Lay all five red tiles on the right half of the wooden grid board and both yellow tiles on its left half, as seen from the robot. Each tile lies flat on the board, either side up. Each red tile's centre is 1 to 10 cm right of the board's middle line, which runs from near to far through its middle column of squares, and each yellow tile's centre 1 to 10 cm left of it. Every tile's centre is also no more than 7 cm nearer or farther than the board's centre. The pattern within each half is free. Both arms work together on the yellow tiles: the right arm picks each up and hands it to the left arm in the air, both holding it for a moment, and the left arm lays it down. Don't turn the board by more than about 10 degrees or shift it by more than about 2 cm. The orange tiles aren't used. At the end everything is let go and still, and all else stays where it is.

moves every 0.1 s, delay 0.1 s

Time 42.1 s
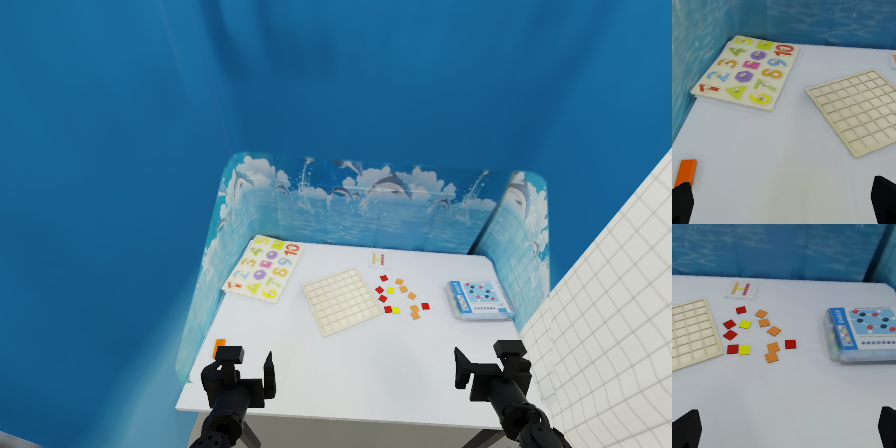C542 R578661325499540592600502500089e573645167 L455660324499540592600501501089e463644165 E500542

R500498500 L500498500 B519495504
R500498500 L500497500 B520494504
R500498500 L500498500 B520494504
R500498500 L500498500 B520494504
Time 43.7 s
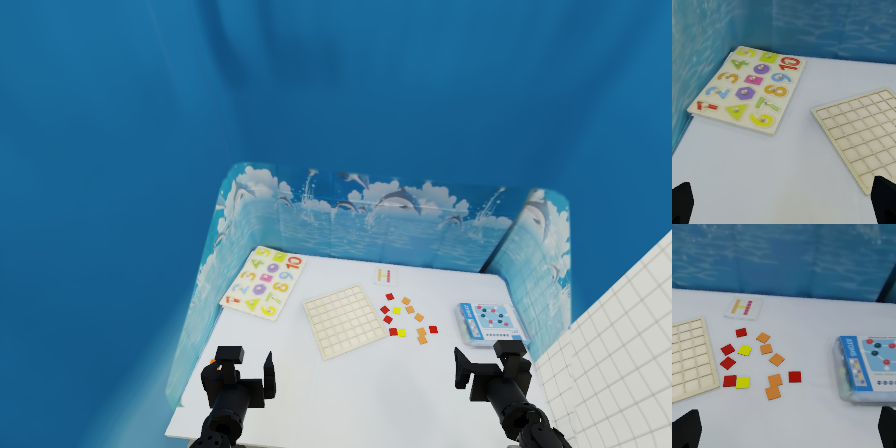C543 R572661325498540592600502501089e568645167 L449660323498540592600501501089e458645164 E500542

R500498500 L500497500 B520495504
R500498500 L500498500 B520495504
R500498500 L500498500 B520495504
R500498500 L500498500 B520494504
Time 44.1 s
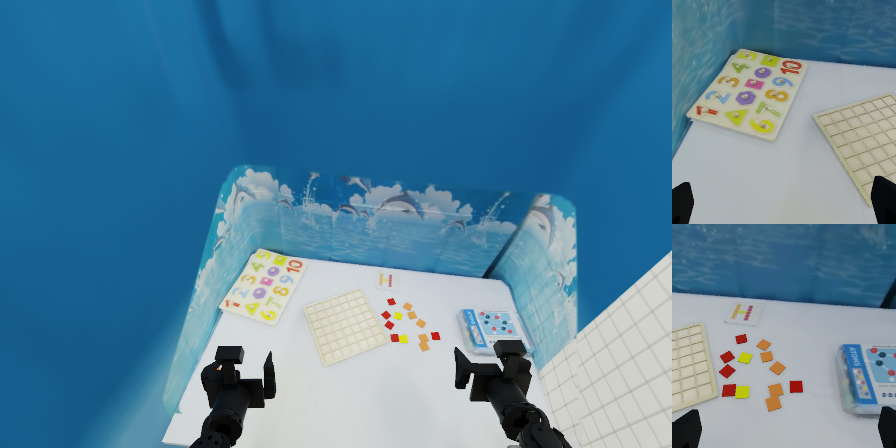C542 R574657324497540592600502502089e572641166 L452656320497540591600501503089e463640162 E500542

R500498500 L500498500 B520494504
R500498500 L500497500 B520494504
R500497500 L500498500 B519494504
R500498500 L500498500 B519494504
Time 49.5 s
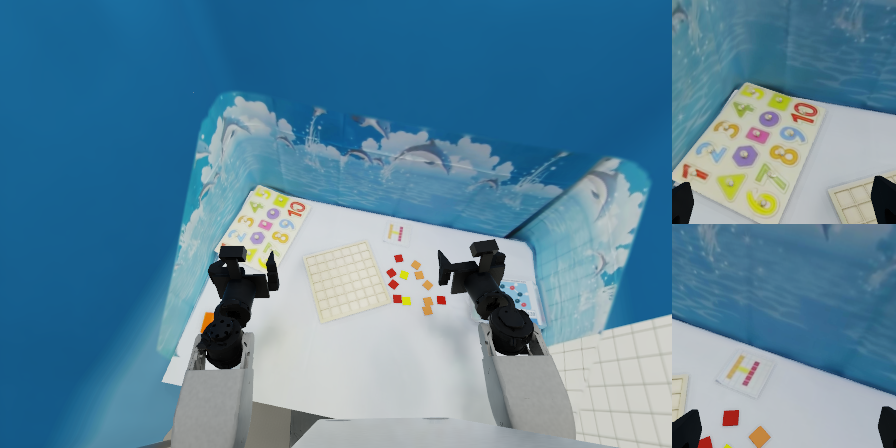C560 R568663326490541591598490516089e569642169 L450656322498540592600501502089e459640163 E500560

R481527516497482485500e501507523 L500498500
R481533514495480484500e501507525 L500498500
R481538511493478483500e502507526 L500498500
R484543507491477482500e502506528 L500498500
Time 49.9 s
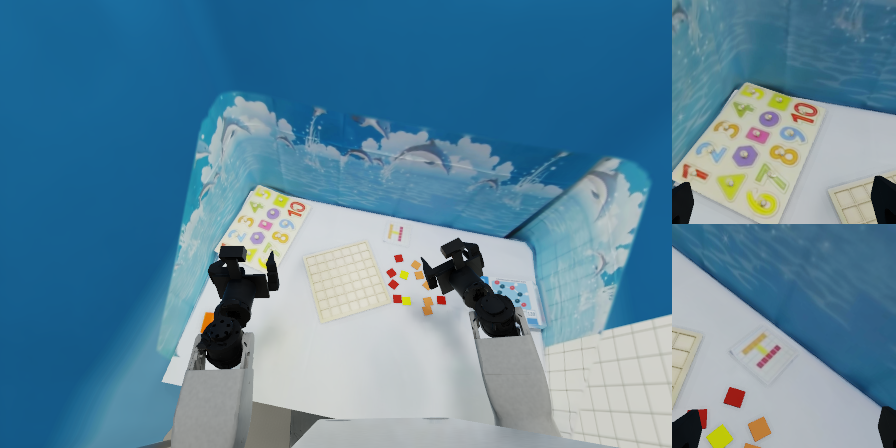C560 R561676331475550583586472542089e569645177 L450656322498540592600501502089e459640163 E500560

R488548503488477481500e502506529 L500498500
R494551498485478481500e501505529 L500498500
R500551494484478481500e501504529 L500497500
R507549490482479480500e502503529 L500497500
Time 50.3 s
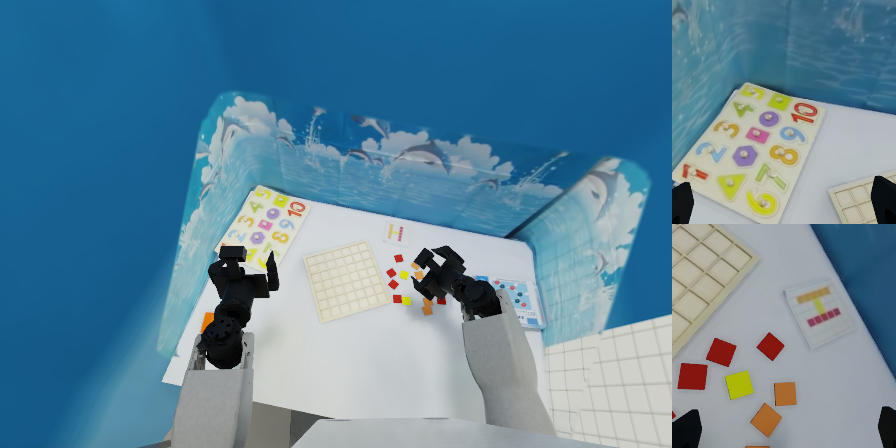C560 R557697329467572561558464573089e569648188 L450656322498540592600501502089e459640163 E500560

R513546486481481480500e502503528 L500497500
R519540484480484481500e502502527 L500497500
R522534483480486483500e501501525 L500498500
R525527483481488484500e502500524
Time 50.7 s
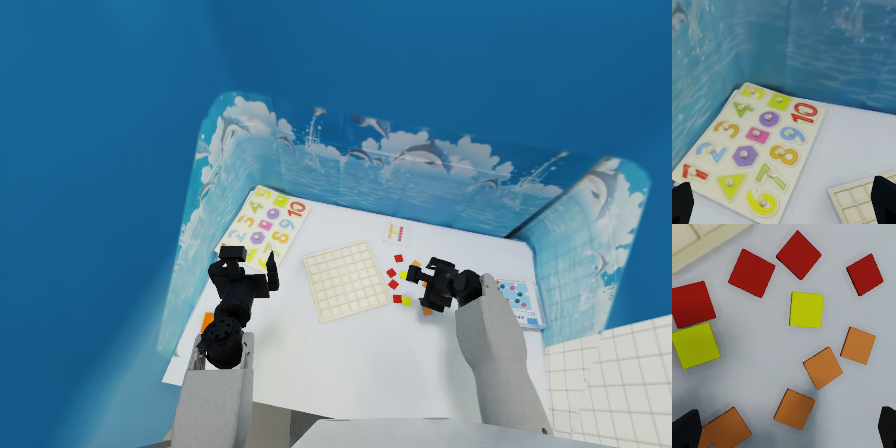C560 R564715321478593530527476593089e569650197 L450656322498540592600501502089e459640163 E500560

R525520485483490485500e502500521 L500498500
R524514486485492487500e501499518 L500498500
R520508489487493490500e501499515 L500498500
R515504492490495492500e501498512 L500498500
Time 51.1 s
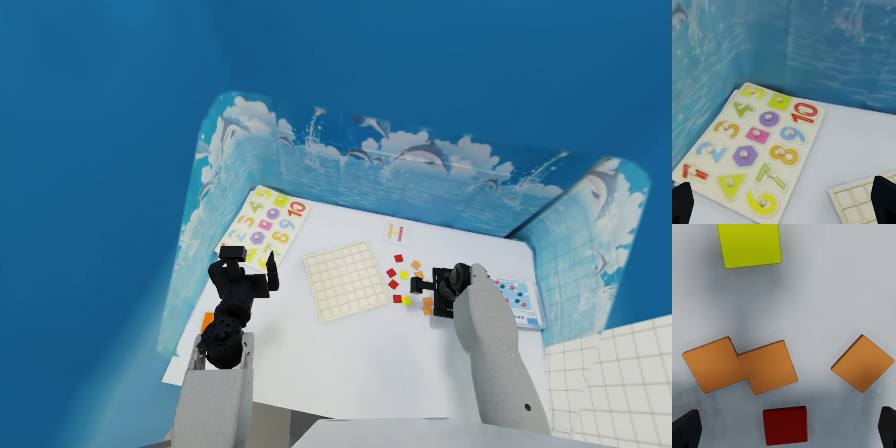C560 R573724314495600505511496599089e570651205 L450656322498540592600501502089e459640163 E500560

R510501497495497495500e500498507 L500498500
R504499500e500498503 L500498500
L500498500
R500498500 L500498500
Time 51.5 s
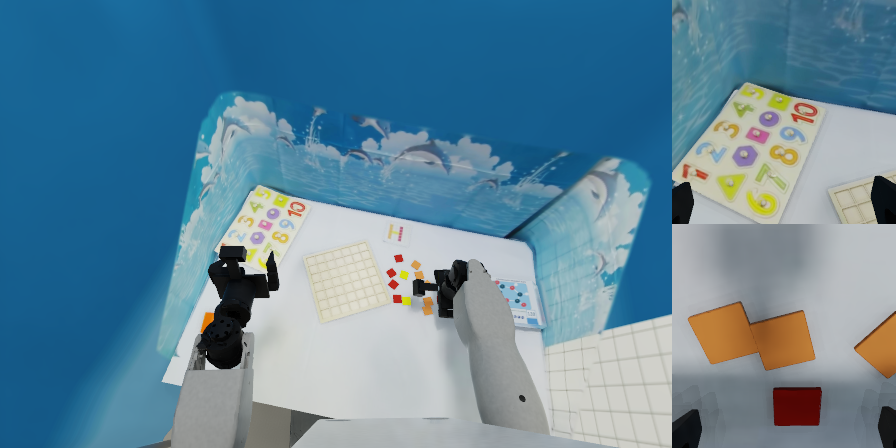C560 R577725313501600499508501600089e570651207 L450656322498540592600501502089e459640163 E500560

R500498500 L500498500
R500498499 L500498500
R500498500 L500497500
R500498500 L500498500
R500498500 L500498500
R500498500 L500498500
R500498500 L500498500
R500498500 L500498500
R500498500 L500498500
R500498500 L500498500
R500498500 L500498500
R500498500 L500498500
R500498500 L500498500
R500498500 L500498500
R500497500 L500498500
R500497500 L500498500
R500498500 L500498500
R500498500 L500498500
R500497500 L500498500
R500498500 L500498500
R500498500 L500498500
R500498500 L500498500
R500498500 L500498500
R501499501500500500463 L500498500
R501499502500500500463 L500497500
R501500502499500500476 L500497500
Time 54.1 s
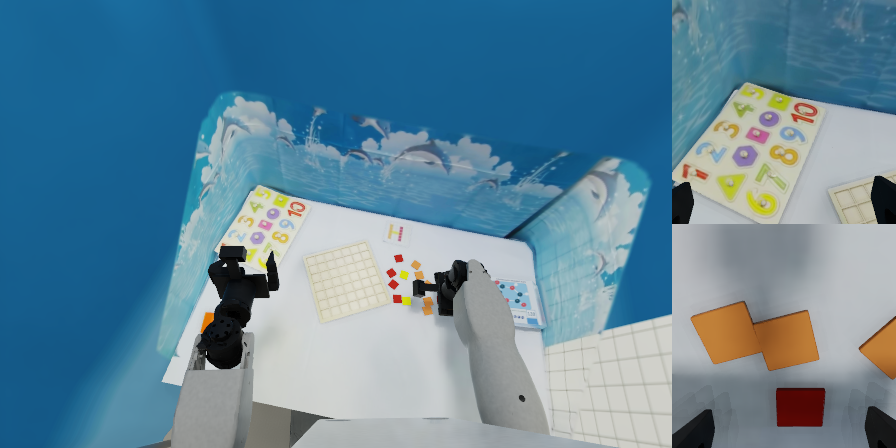C560 R577725313501600498507502600066e570651208 L450656322498540592600501502089e459640163 E500560

R501499503 L500497500
R501499503 L500498500
R501499503e509498503 L500498500
R502500502e509498503 L500498500
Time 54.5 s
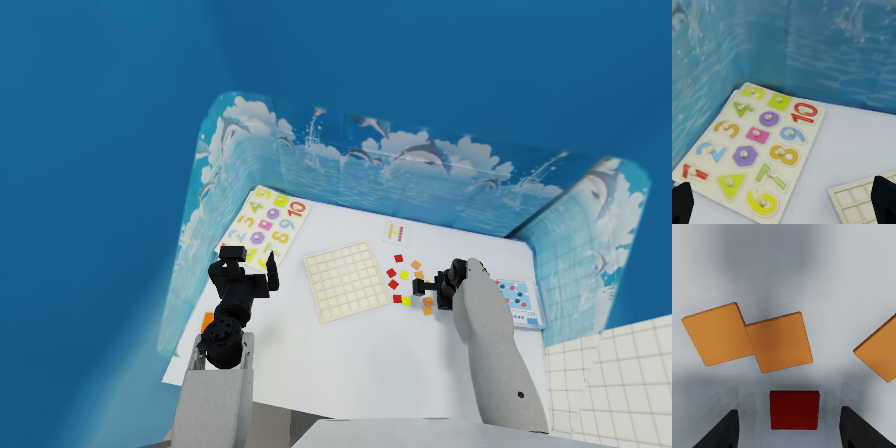C560 R577726313501600497507503600051e570651209 L450656322498540592600501502089e459640163 E500560

R504500502 L500498500
R504500502 L500498500
R500501502 L500498500
R500502501 L500498500
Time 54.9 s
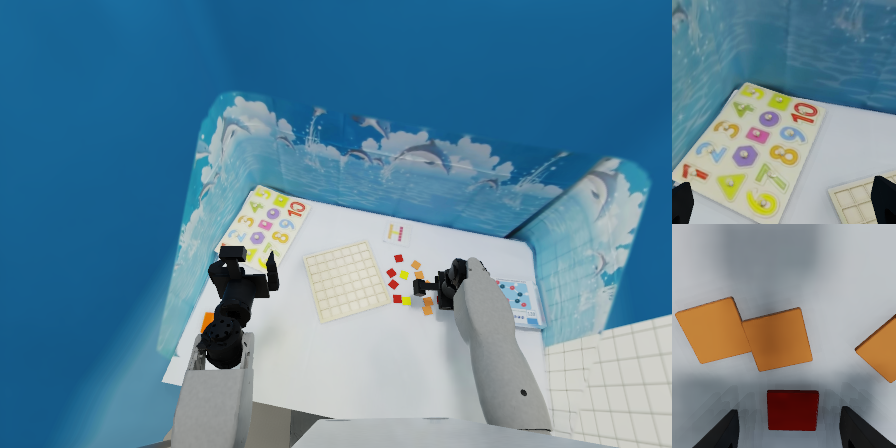C560 R578727314502600497506503600051e572651209 L450656322498540592600501502089e459640163 E500560

L500498500
R500500501 L500498500
R500500501 L500498500
R500501501 L500498500
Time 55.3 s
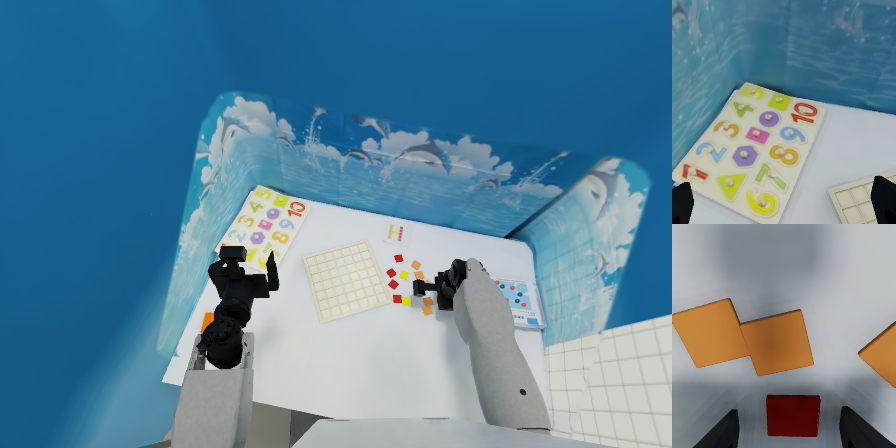C560 R578728314502600497506503600051e572651210 L450656322498540592600501502089e459640163 E500560

R500501501 L500498500
R500501501 L500498500
R500500500 L500498500
L500498500
L500498500
L500498500
R500500501500500500460 L500498500
R500500501500500500460 L500498500
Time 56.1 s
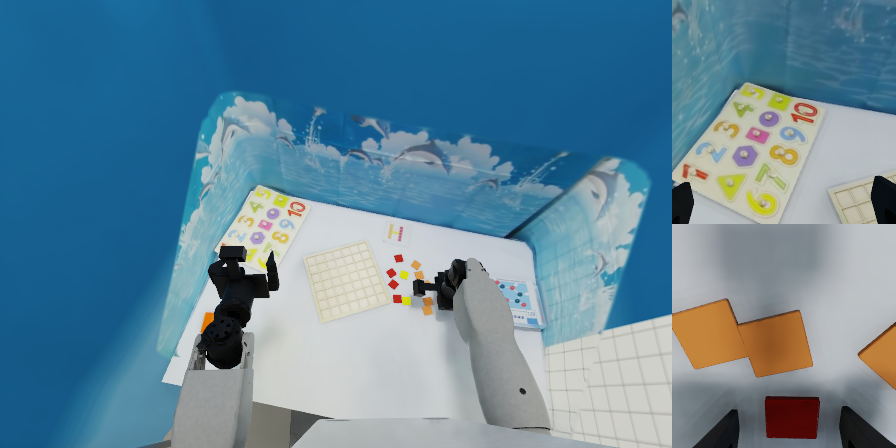C560 R578728314502600497507503600044e572651210 L450656322498540592600501502089e459640163 E500560

R499500499500500500462 L500498500
R499499499500500500477 L500498500
R499497500500500500477 L500498500
R500497501500500500477 L500498500
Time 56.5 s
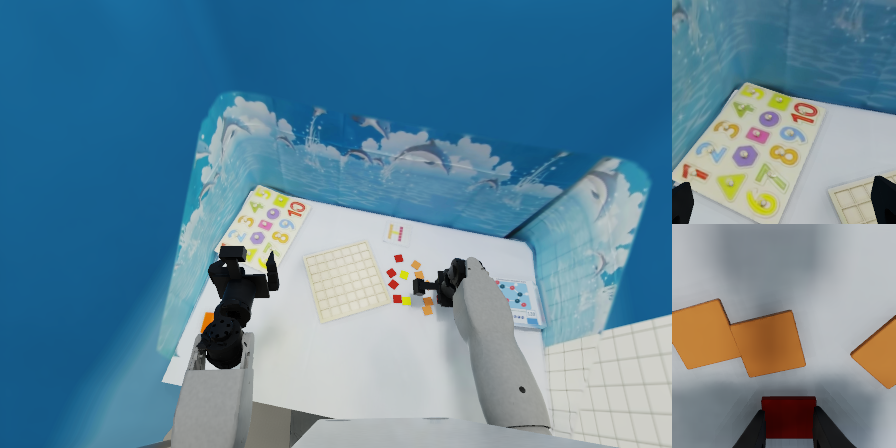C560 R578728315502600497507503600024e572651210 L450656322498540592600501502089e459640163 E500560

R496489502500499500490 L500498500
R491481505500498500490 L500498500
R473477513500495500490 L500498500
R459477522501494500490 L500498500
R444481530501493501490 L500498500
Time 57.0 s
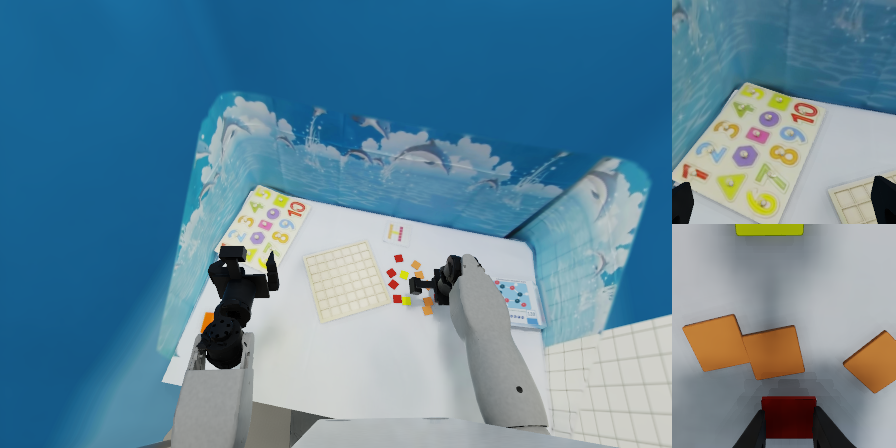C560 R573724316503600496502504600024e570651212 L450656322498540592600501502089e459640163 E500560

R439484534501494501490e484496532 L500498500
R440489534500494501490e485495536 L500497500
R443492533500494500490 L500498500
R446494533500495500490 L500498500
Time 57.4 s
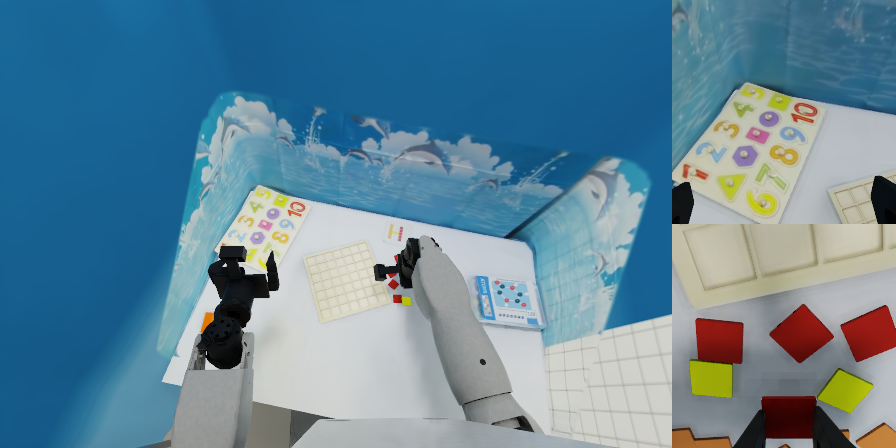C560 R549720327502600497492503600024e563650223 L450656322498540592600501502089e459640163 E500560

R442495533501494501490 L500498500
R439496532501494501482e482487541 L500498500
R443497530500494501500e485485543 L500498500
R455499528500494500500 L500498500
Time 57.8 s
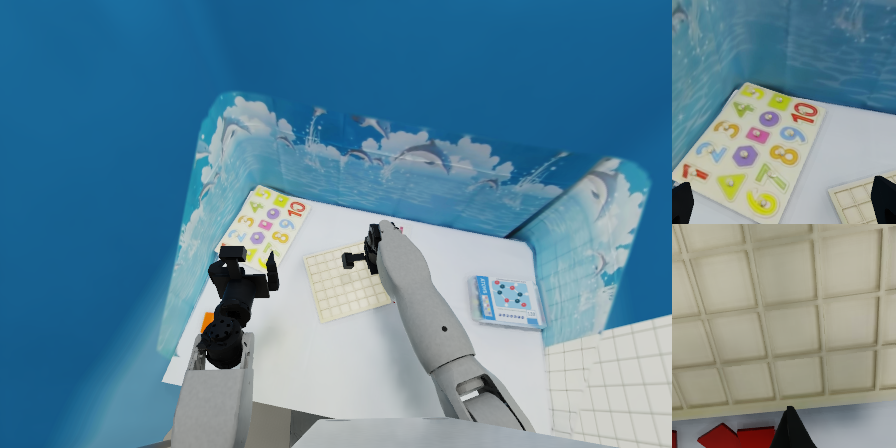C560 R525721337502600497483503599000e555647236 L450656322498540592600501502089e459640163 E500560

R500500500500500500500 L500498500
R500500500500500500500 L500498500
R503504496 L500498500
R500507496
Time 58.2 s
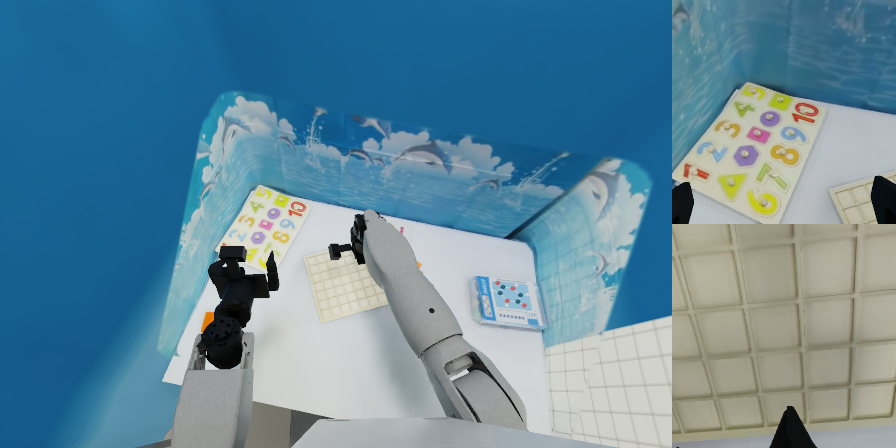C560 R520721343501600499481502598000e552645243 L450656322498540592600501502089e459640163 E500560

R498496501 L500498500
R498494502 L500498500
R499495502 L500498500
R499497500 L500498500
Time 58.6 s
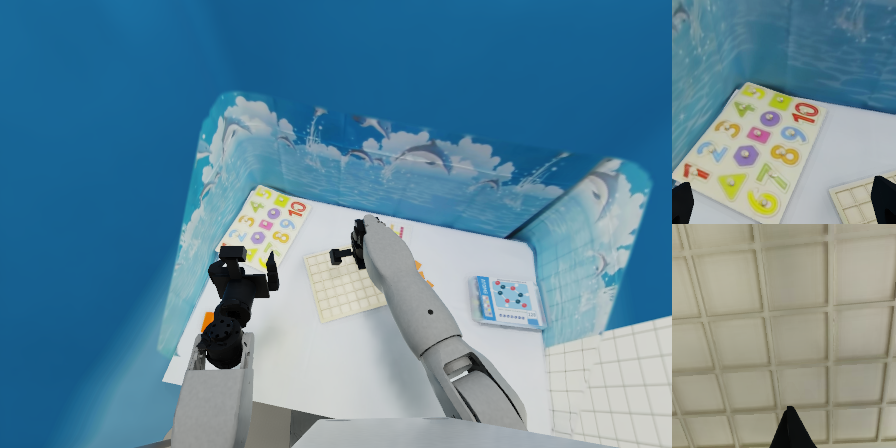C560 R520723341502600497481503598000e552645243 L450656322498540592600501502089e459640163 E500560

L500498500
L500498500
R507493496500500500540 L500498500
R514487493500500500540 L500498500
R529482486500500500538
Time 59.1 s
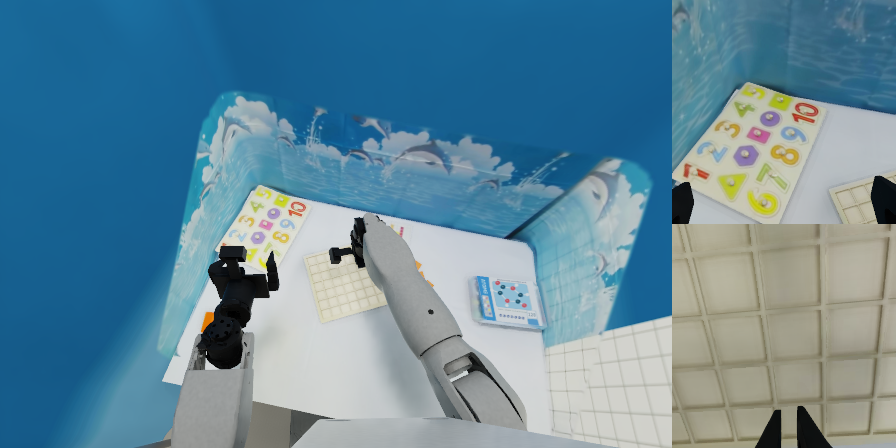C560 R519720342501600498480502598018e553645242 L450656322498540592600501502089e459640163 E500560

R544485478500500499517e541509475 L500498500
R549491473499501499505e546508472 L500498500
R551494475 L500498500
R541496480 L500498500
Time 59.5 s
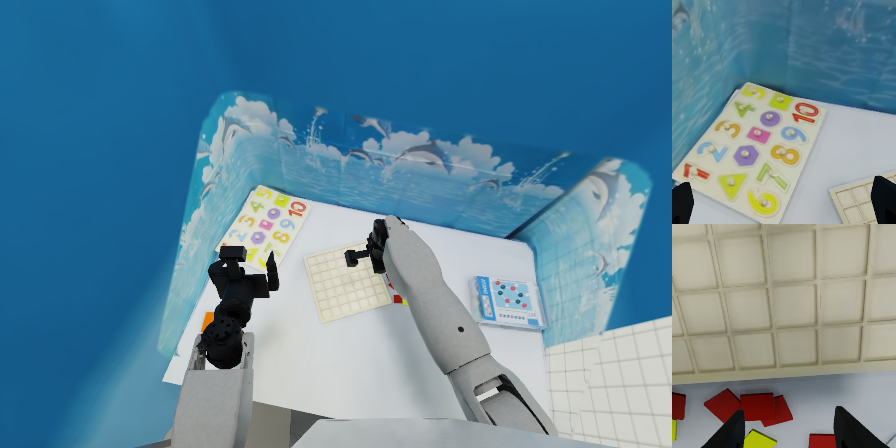C560 R533714335501600498480502598045e565648234 L450656322498540592600501502089e459640163 E500560

R530496484
R518497487 L500498500
R513497491 L500498500
R509498495 L500498500
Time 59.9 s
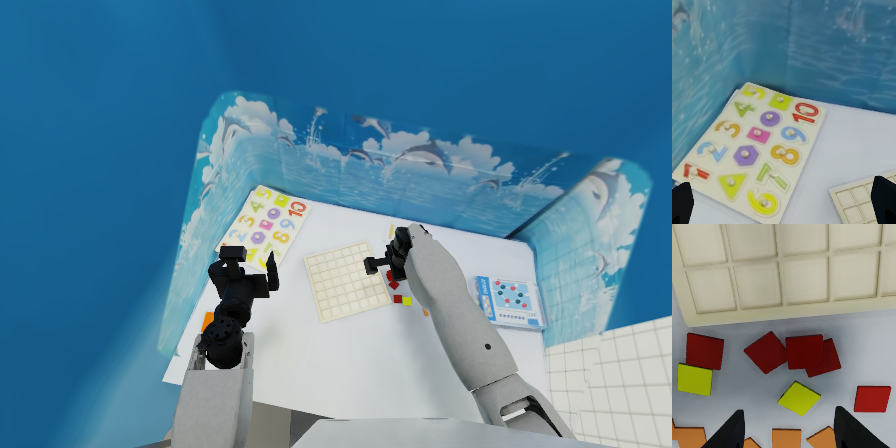C560 R544713330502600498481502598045e573649228 L450656322498540592600501502089e459640163 E500560

R504498497 L500498500
R502498498 L500498500
R501498499 L500498500
R502498499
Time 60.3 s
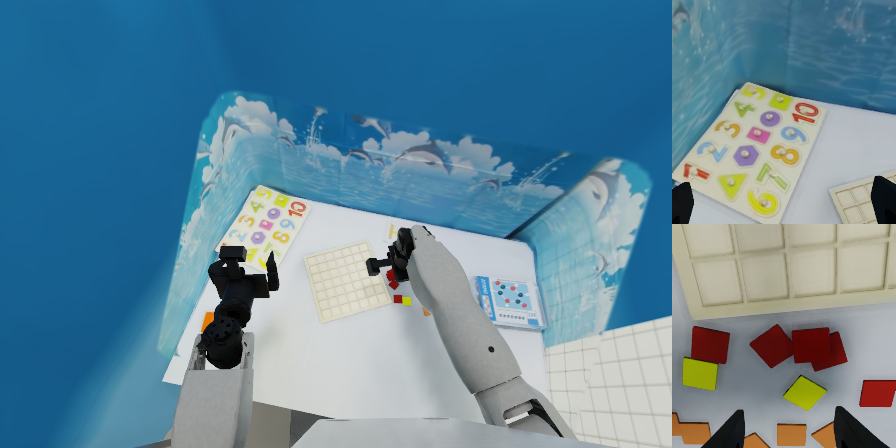C560 R545713330502600498481502598045e573650227 L450656322498540592600501502089e459640163 E500560

R501498499
R501499499 L500498500
R501499500 L500498500
R500498500 L500498500
R500498500 L500498500
R500498500 L500498500
hold
L500498500
R500498500 L500498500
R500498500 L500498500
hold
L500498500
hold
R500498500 L500498500
R500498500 L500498500
R500498500
L500498500
R500498500 L500498500
L500498500
R500498500 L500498500
R496506504500498500491 L500498500
R491513508500497500491
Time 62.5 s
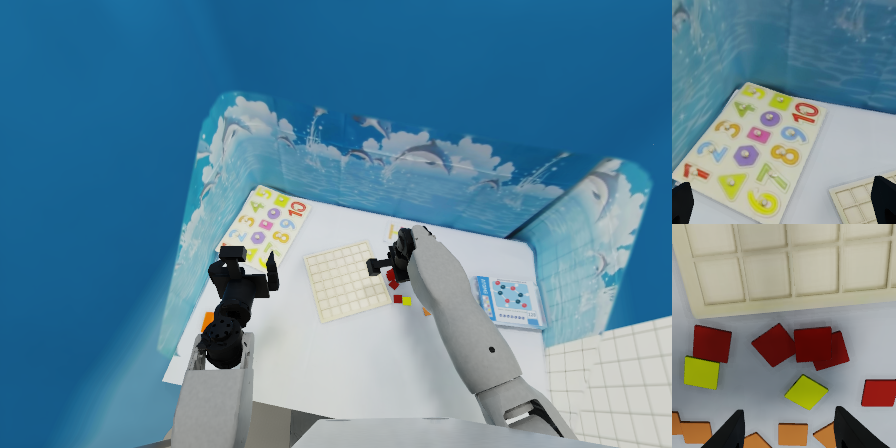C560 R545713329502600498481503598043e573650227 L450656322498540592600501502089e459640163 E500560

R489520510500495500494 L500498500
R487520510501493500500
R491514510501494500500
R496510506501496500500 L500498500
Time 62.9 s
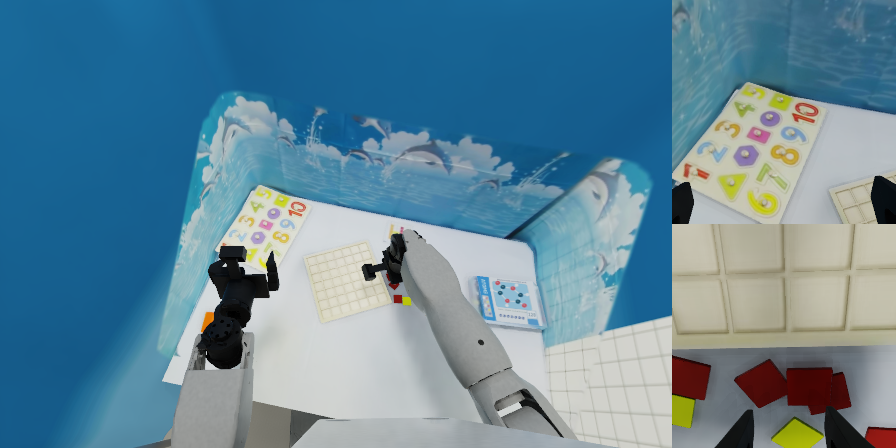C560 R542722331503600497474503596036e572649230 L450656322498540592600501502089e459640163 E500560

R498504503 L500498500
L500498500
R499498502 L500498500
R499497502
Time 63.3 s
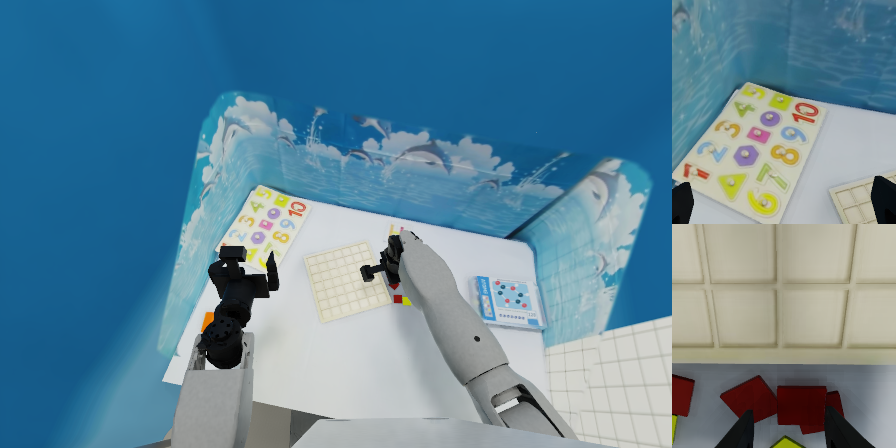C560 R542725332503600498472503596036e571649231 L450656322498540592600501502089e459640163 E500560

R499498501 L500498500
R500498501
R500498501
R500498501 L500498500
R500497501 L500498500
R500498500
hold
L500498500
L500498500
L500498500
L500498500
R500498500
R500498500 L500498500
R500498500 L500498500
L500498500
R500498500
R500498500 L500498500
R500498500 L500498500
L500498500
R500498500
R500498500 L500498500
R500499501 L500498500
R500499503
R500500504499500500500
R499500504 L500498500
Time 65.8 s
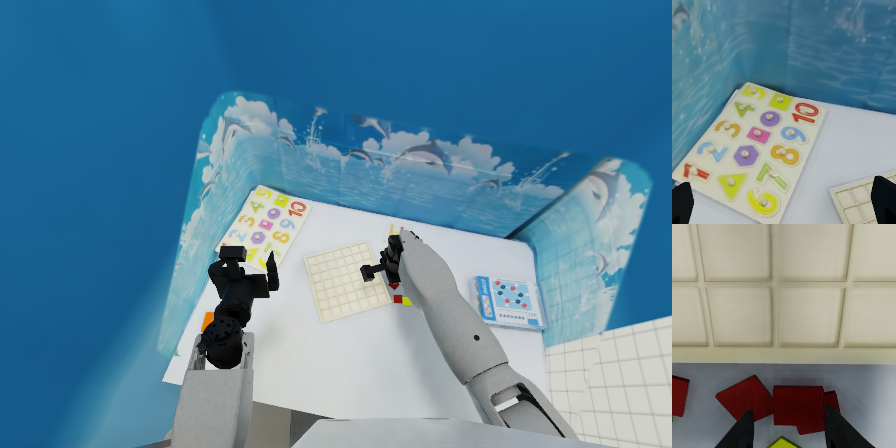C560 R542725332503600498471503596036e571649232 L450656322498540592600501502089e459640163 E500560

R498499504 L500498500
R498499503
hold
L500498500
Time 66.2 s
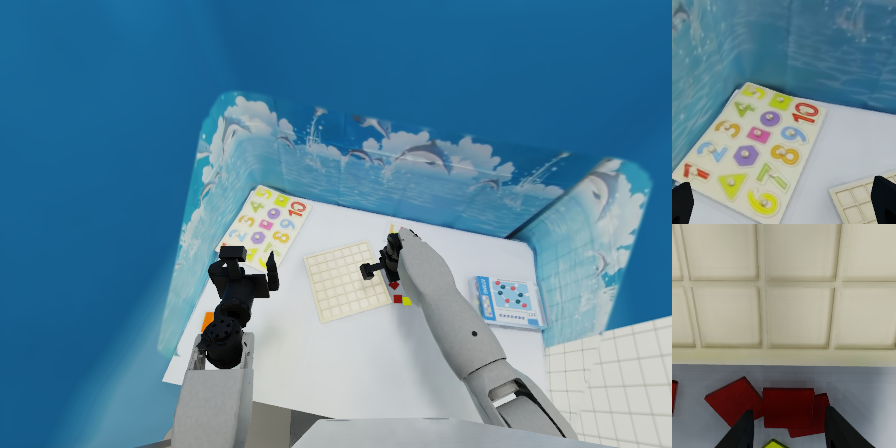C560 R542726333503600497471503596036e571649233 L450656322498540592600501502089e459640163 E500560

R499498500 L500498500
R499498500 L500498500
R500498500
R500498500 L500498500
R500498500 L500498500
R500498500 L500498500
R500498500
R500498500 L500498500
R500498500
R500498500 L500498500
R500498500
R500498500 L500498500
R500498500
R500498500 L500498500
R500498500 L500498500
R500498500 L500498500
R500498500
R500498500
R500498500 L500498500
R500498500
R500498500 L500498500
R500498500
R500498500
R500499500 L500498500
L500498500
R499500500
R499500501
R499500501 L500498500
R500500501
L500498500
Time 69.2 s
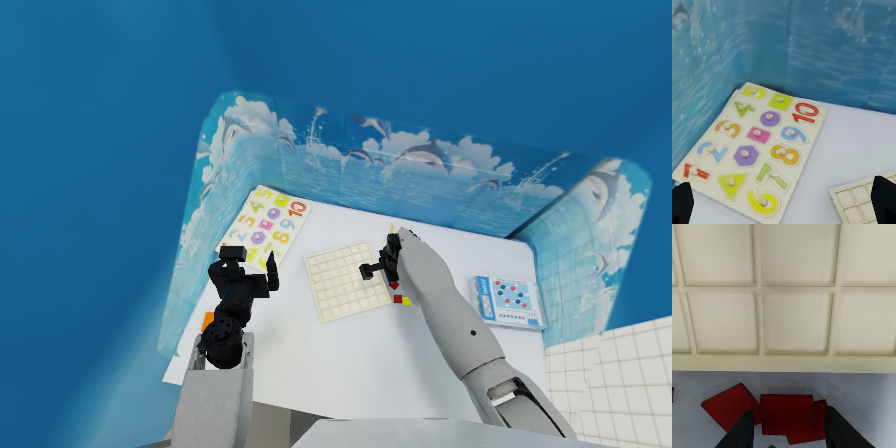C560 R541727333503600497472503596036e570648234 L450656322498540592600501502089e459640163 E500560

R500500500 L500498500
R500500500
R500500500
R500500500 L500498500
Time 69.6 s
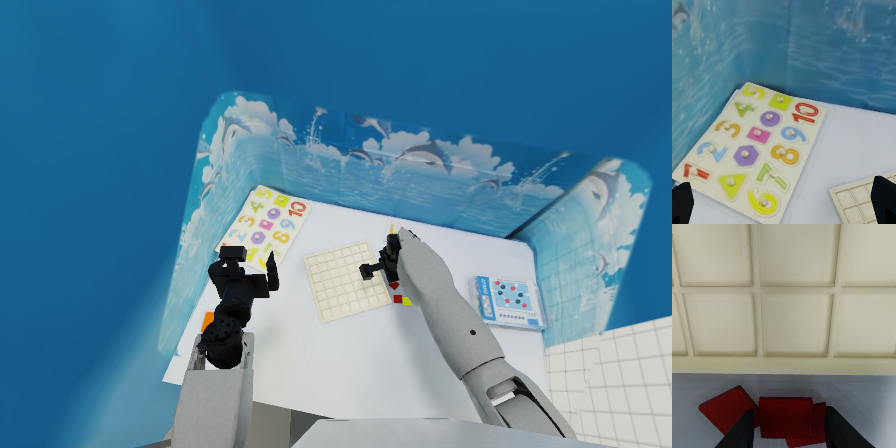C560 R541727333503600497472503596036e570648234 L450656322498540592600501502089e459640163 E500560

R500500500 L500498500
R500500500 L500498500
R499501500
L500498500
R500500500 L500498500
R500500500
hold
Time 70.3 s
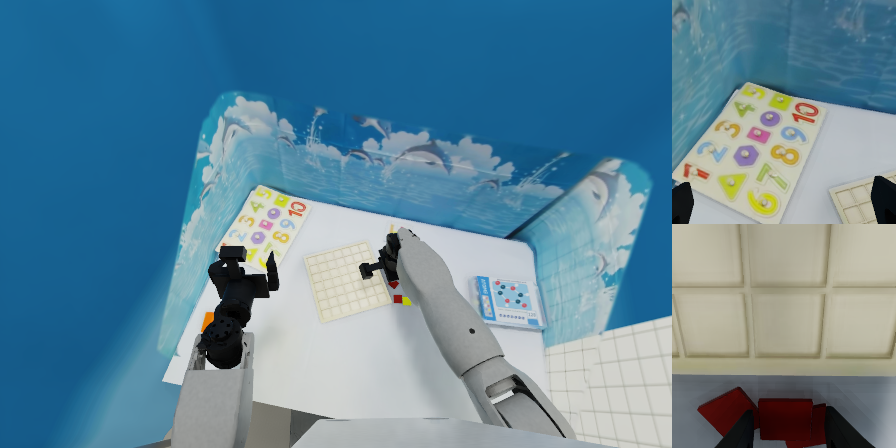C560 R541727334502600498472503596036e570648234 L450656322498540592600501502089e459640163 E500560

L500498500
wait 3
L500498500
R500498500500500500464 L500498500
R500498500500500500464
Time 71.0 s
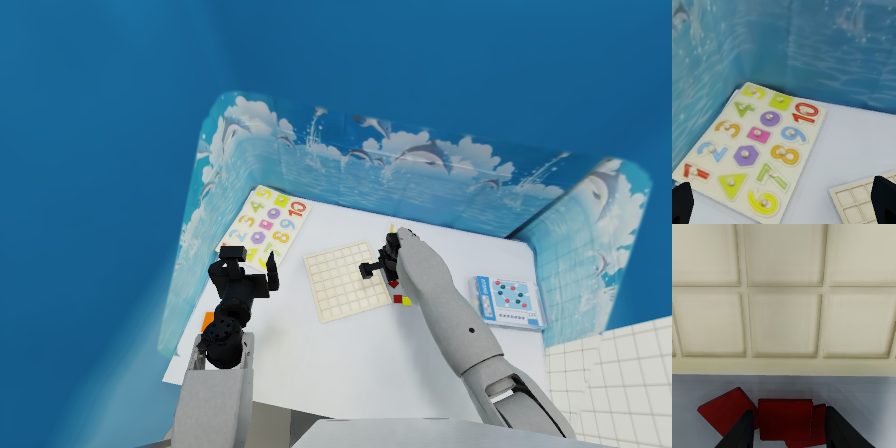C560 R541727335503600498472503596029e570648235 L450656322498540592600501502089e459640163 E500560

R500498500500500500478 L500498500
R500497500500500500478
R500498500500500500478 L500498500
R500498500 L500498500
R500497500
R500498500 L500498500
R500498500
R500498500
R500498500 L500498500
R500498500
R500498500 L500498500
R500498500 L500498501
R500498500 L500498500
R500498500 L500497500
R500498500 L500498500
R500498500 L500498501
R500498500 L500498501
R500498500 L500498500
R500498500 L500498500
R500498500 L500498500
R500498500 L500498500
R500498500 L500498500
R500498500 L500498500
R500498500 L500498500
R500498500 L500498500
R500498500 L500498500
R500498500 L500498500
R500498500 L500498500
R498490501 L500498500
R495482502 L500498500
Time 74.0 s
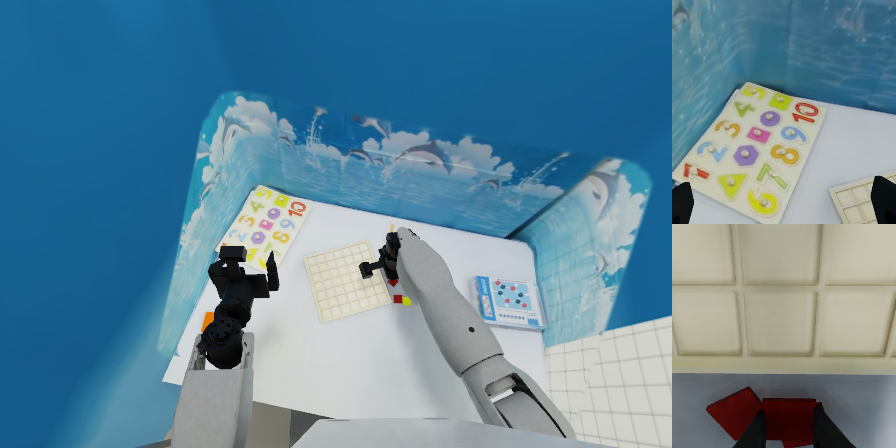C560 R541727335503600498471503596023e570648235 L450656322498540591600501502089e459640163 E500560

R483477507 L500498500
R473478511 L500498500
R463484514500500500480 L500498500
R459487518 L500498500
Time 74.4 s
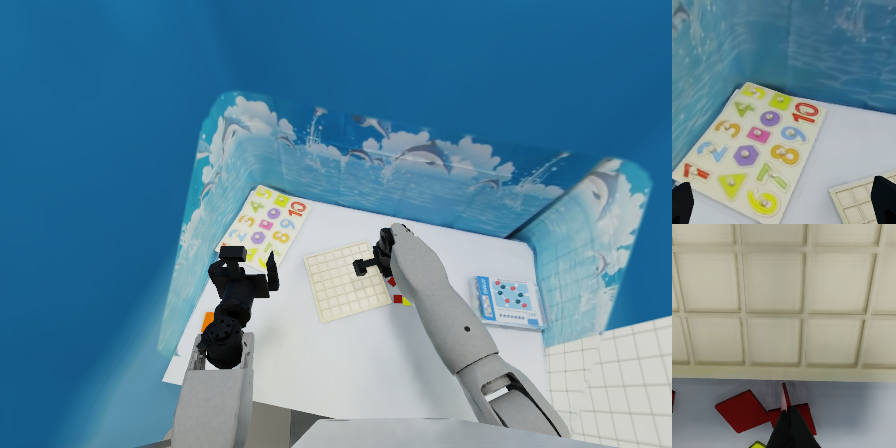C560 R534722335503600497471504596000e567648236 L450656322498540591600501502089e459640163 E500560

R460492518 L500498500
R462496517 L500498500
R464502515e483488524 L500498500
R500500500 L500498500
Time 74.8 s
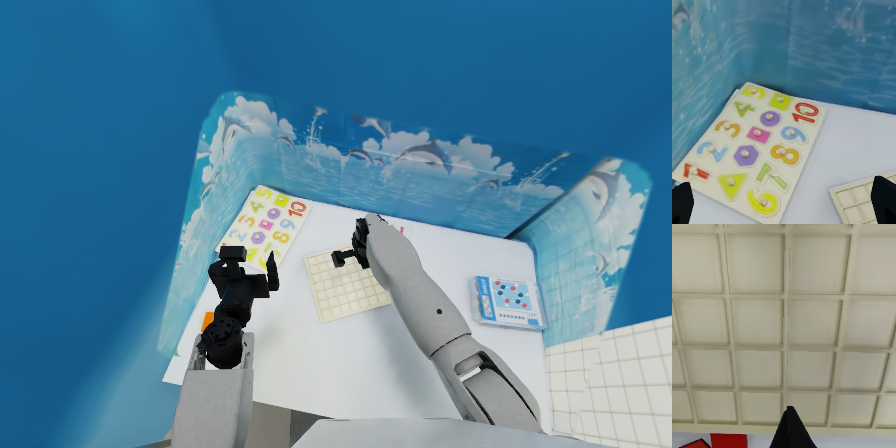C560 R519721341503600497471504596000e558645244 L450656322498540591600501502089e459640163 E500560

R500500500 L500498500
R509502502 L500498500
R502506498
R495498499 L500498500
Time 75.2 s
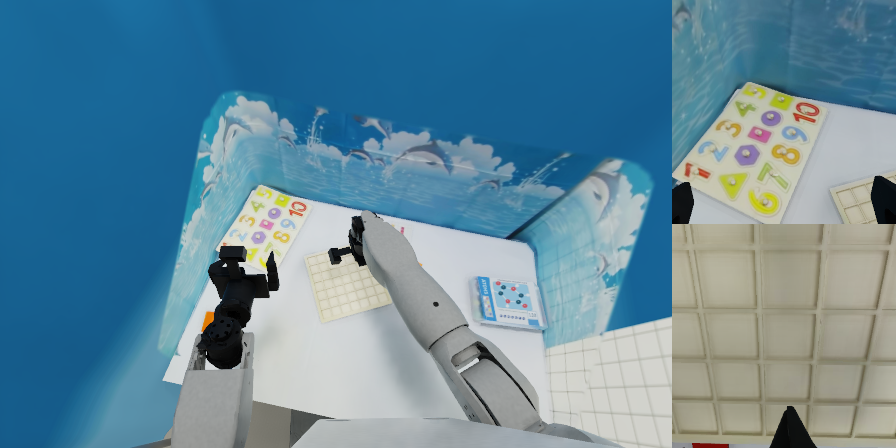C560 R519721343503600497471504596000e558644247 L450656322498540591600501502089e459640163 E500560

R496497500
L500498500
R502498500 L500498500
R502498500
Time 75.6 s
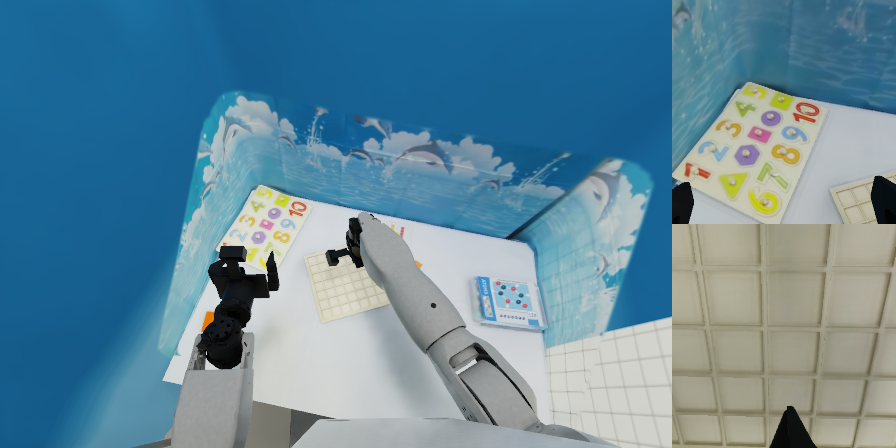C560 R517721342503600497471504596000e557644246 L450656322498540591600501502089e459640163 E500560

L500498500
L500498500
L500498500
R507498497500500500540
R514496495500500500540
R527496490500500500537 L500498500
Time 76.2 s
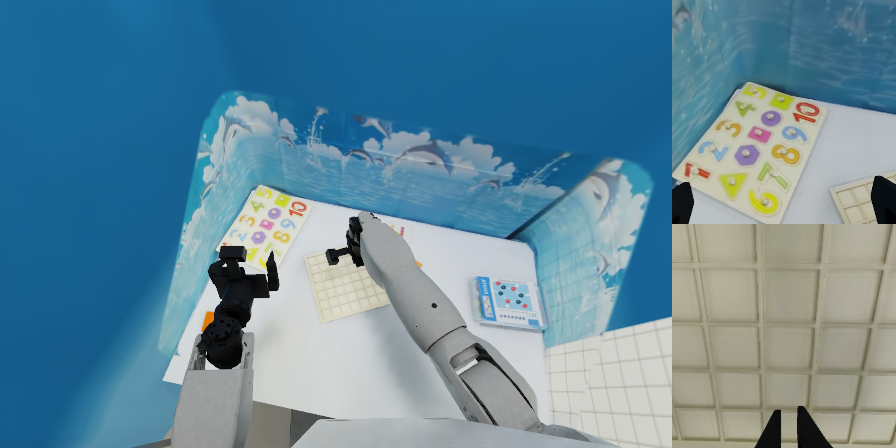C560 R517720343502600498471502596019e558645245 L450656322498540591600501502089e459640163 E500560

R538499484499500500517 L500498500
R541502482499499500505e533505481 L500498500
R538503483e531503483
R531502487
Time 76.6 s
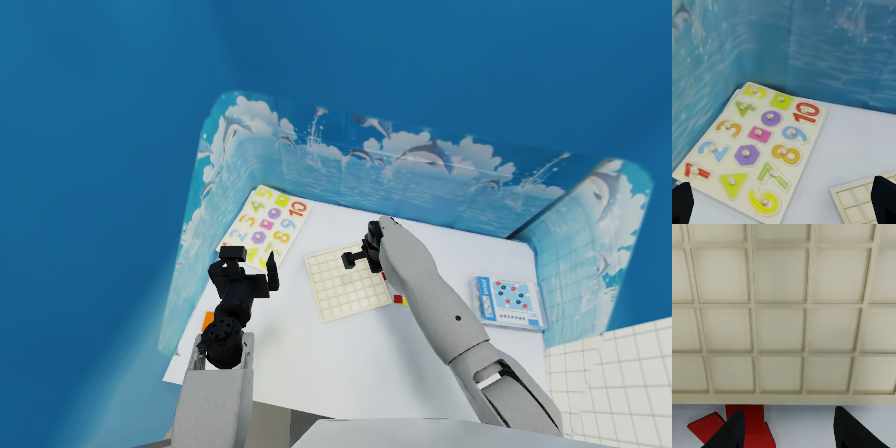C560 R530720338502600498471502596045e567647240 L450656322498540591600501502089e459640163 E500560

R525501489
R514500491
R510500493
R505500496 L500498500
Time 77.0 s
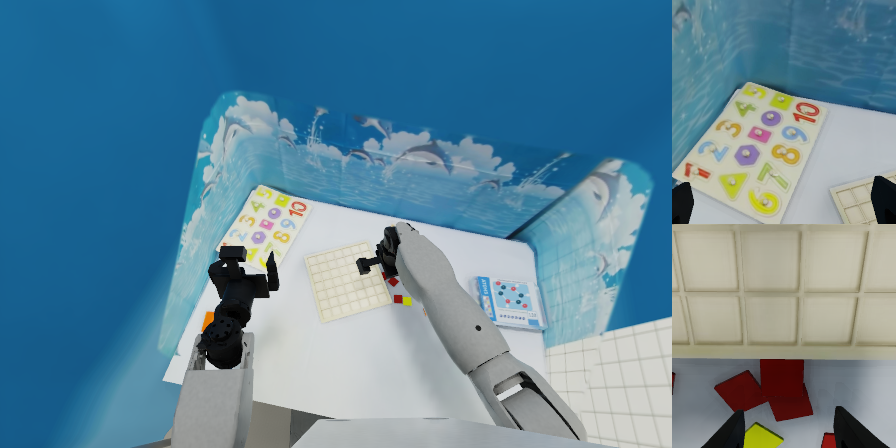C560 R539721335502600499471502596045e574648236 L450656322498540591600501502089e459640163 E500560

R502499498 L500498500
R501498499 L500498500
R501498500
hold
hold
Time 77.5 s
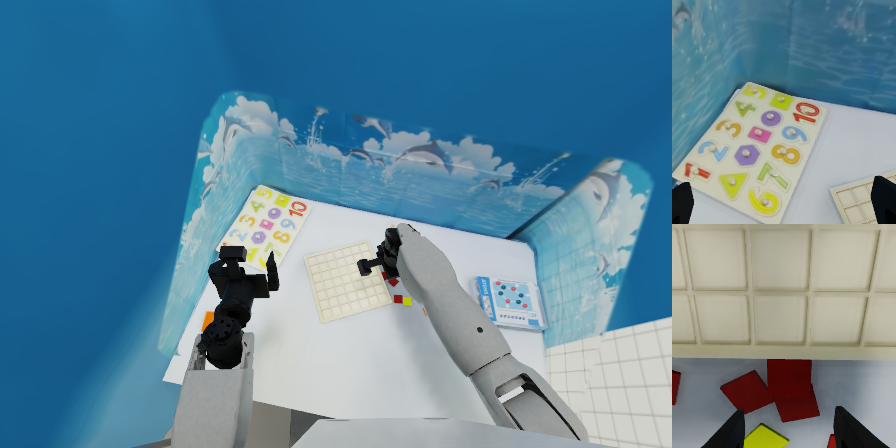C560 R539721335502600498471502596045e574648235 L450656322498540591600501502089e459640163 E500560

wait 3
L500498500
L500498500
R500498500
R500498500
R500498500
R500498500
R499498500
L500498500
R500498500 L500498500
R500498500
R500498500 L500498500
hold
R500498500 L500498500
hold
R500498500
hold
R505500506500501500500 L500498500
R510502513500502500500 L500498500
R516504522500504500500
R519502530501505500500
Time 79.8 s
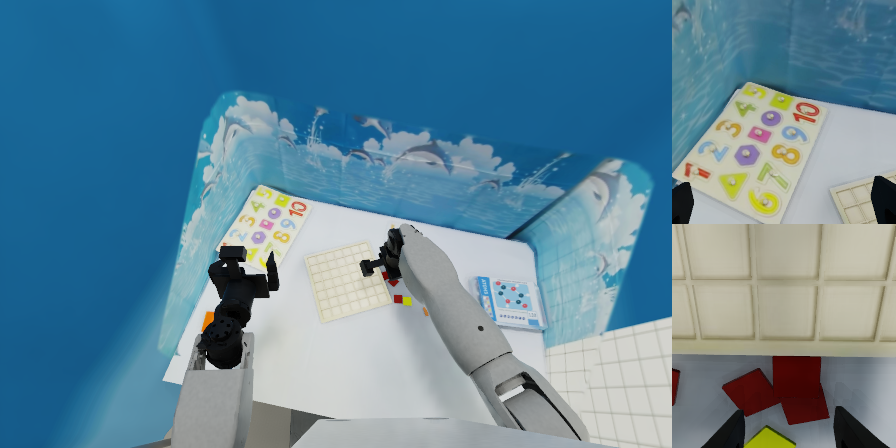C560 R542723335502600496472504596045e575648237 L450656322498540591600501502089e459640163 E500560

R517499531501505500500 L500498500
R514499526501505500500
R507500517501504500500
R503500512 L500498500
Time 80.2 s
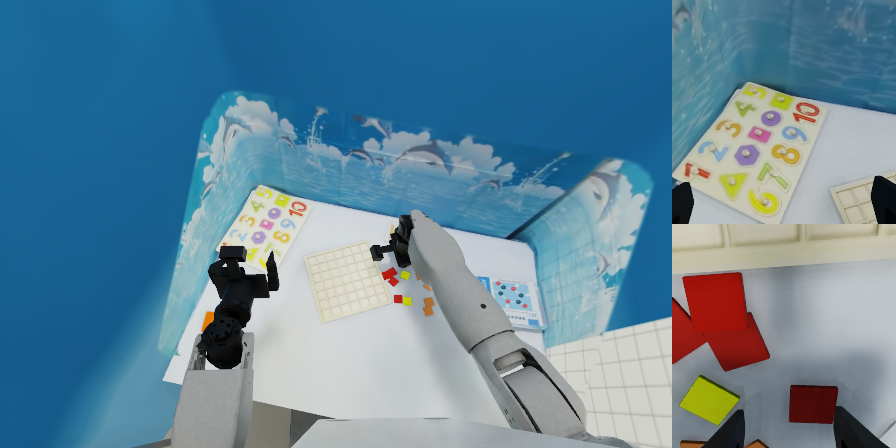C560 R550724346503600497479503598045e575645245 L450656322498540591600501502089e459640163 E500560

R500499506
hold
R498498501 L500498500
R499498500
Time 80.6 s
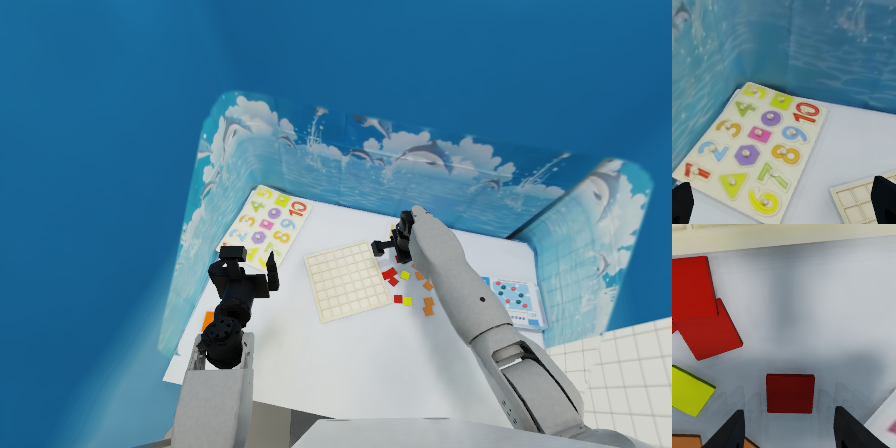C560 R551724349503600498480503598045e574644247 L450656322498540591600501502089e459640163 E500560

R498498500 L500498500
R498498501
R499498500 L500498501
L500498500
L500498500
L500498500
L500498500
L500498500
L500498500
hold
L500498500
L500498500
L500498500
L500498500
L500498500
L500498500
hold
hold
L500498500
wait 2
R500501501 L500498500
R499504500500501500500
R499506500
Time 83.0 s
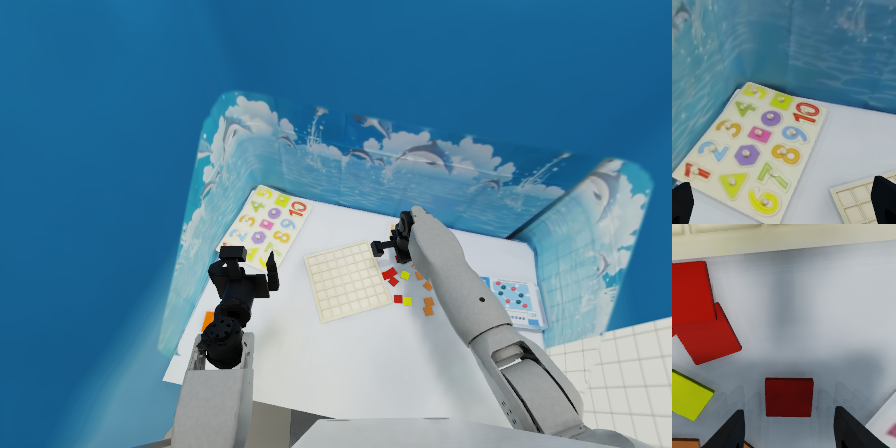C560 R550725348502600498480502598045e574644247 L450656322498540591600501502089e459640163 E500560

R498506501 L500498500
R498503501
R499501501 L500498500
R500500500
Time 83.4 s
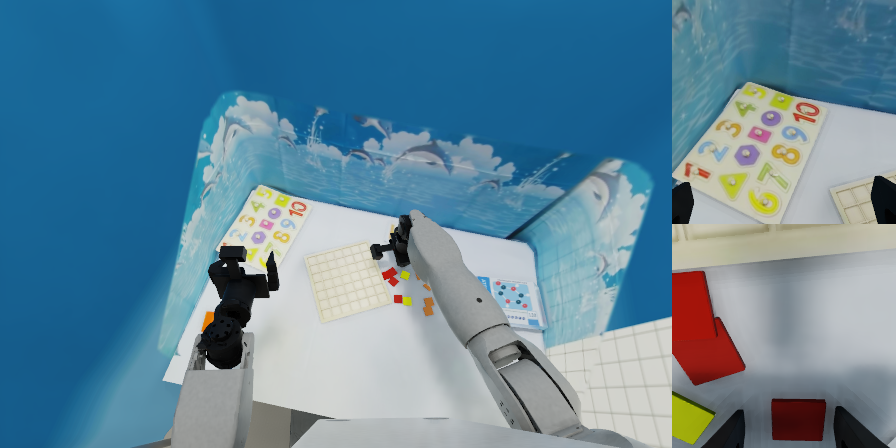C560 R550728347502600497481503598045e573644247 L450656322498540591600501502089e459640163 E500560

L501498500
R500500500
L500498500
hold
R500499501500500500477 L500498500
R500499500500500500477
R500496499500500500486
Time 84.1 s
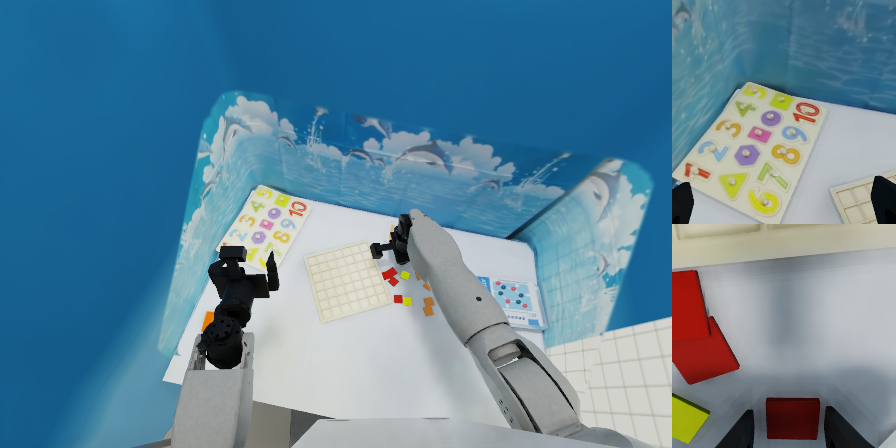C560 R550728348502600498481503598029e573644248 L450656322498540591600501502089e459640163 E500560

R499495500 L500498500
R500497499
R500497499
R500497499
R500497499
R500497499 L500498500
R500497499
R500497499
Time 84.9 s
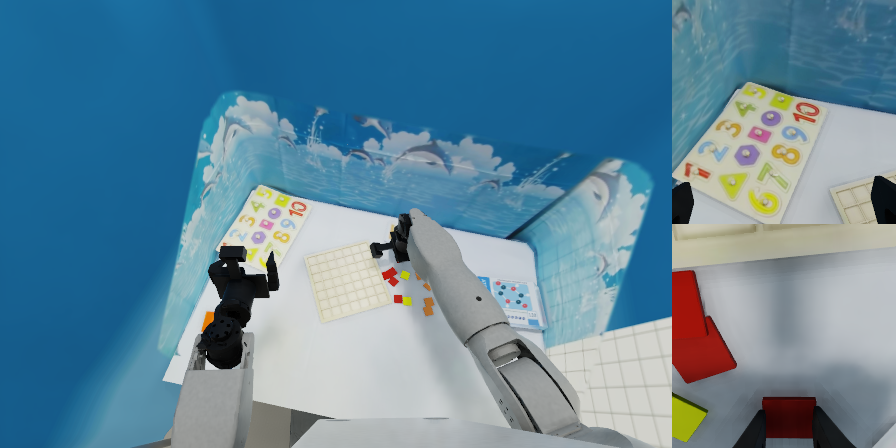C560 R550727348502600498481502598023e573644248 L450656322498540591600501502089e459640163 E500560

R500498500
L500498500
hold
R500498500 L500498500
R500498500
R500498500
R500498500
hold
R501498500
R500498500
hold
R500498500
hold
R500498500 L500498500
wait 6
R500499500 L500498500
R501500500
R500500500 L500498500
R500500501 L499498500
hold
hold
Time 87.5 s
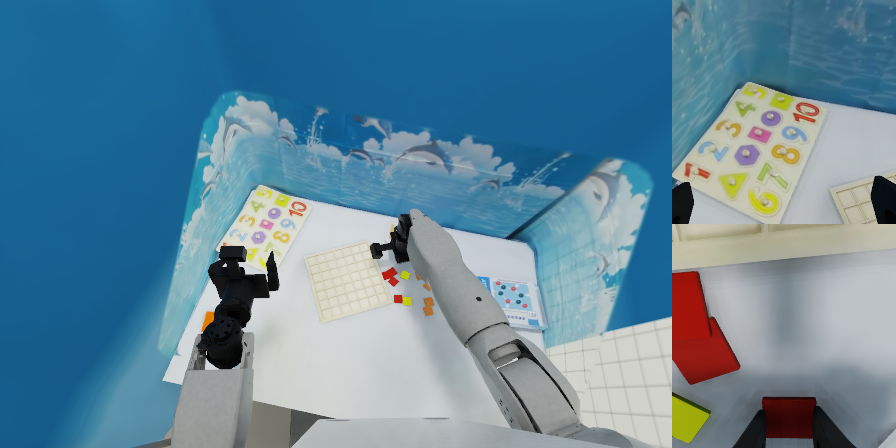C560 R550728348502600498481503598024e573644248 L450656322498540591600501502089e459640163 E500560

L500498501
L500498500
L500497501
L500498500
hold
L500498500
L500498500
L500498500
L500498500
hold
hold
hold
L500498500
L500498500
hold
hold
L500498500
hold
hold
L500498500
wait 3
R500499499500500500505
R500500500500500500505 L500498500
hold
hold
